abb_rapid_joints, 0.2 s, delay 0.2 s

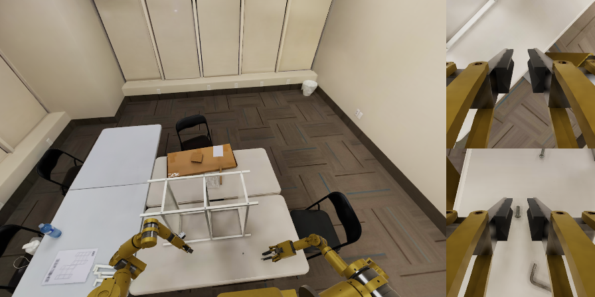R joints -102 54 87 -83 81 66 -95, 306 -238 44, 2 67 -74, 100 1 3, 19. L joints 40 65 -49 -116 -69 111 -42, 323 245 300, -4 -32 -95, -65 -71 26, 17. Camera -43 52 1480, 70 -5 -71, -9 -100 -2
T_ROB_R: MoveAbsJ [-102.1,54.1,87.2,-82.7,80.7,65.5,-95.3], vmax, fine, tool0;
T_ROB_R: g_MoveTo 18.8;
T_ROB_L: MoveAbsJ [40.0,64.9,-49.2,-115.6,-68.7,111.1,-41.9], vmax, fine, tool0;
T_ROB_L: g_MoveTo 17.5;

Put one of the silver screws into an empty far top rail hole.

T_ROB_R: MoveAbsJ [-102.0,55.0,86.8,-76.7,84.2,64.8,-101.4], vmax, fine, tool0;
T_ROB_R: g_MoveTo 19.3;
T_ROB_L: MoveAbsJ [39.9,64.6,-49.5,-115.3,-69.1,111.1,-41.3], vmax, fine, tool0;
T_ROB_L: g_MoveTo 17.4;
